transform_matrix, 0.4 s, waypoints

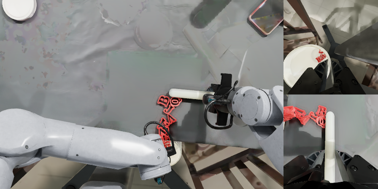R 297 -288 25, 1 32 -95, 100 -5 0, 26. L 84 -134 -42, -30 -6 -95, -34 94 5, 5. Camera 366 -124 819, -9 4 -99, 4 -100 -5
right matrix: 0.045 0.999 0.012 0.297 0.945 -0.046 0.323 -0.288 0.323 -0.003 -0.946 0.025; gripper: 0.026
left matrix: -0.889 -0.343 -0.303 0.084 -0.343 0.938 -0.056 -0.134 0.303 0.054 -0.952 -0.042; gripper: 0.005

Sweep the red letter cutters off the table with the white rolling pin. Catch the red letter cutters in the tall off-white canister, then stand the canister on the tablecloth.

right matrix: 0.033 0.999 0.009 0.296 0.945 -0.034 0.326 -0.305 0.326 -0.002 -0.945 0.026; gripper: 0.000
left matrix: -0.885 -0.355 -0.302 0.079 -0.355 0.933 -0.059 -0.125 0.303 0.055 -0.951 -0.042; gripper: 0.000
